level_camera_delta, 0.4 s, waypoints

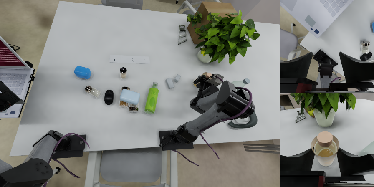R 529 627 384, 44 3 90, 90 1 -44, 66. L -444 495 105, -30 91 29, 67 -1 74, 87. Camera 707, 13 92 37, 99 -14 0

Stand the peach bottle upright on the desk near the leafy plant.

R500500500500500500521 L500500500
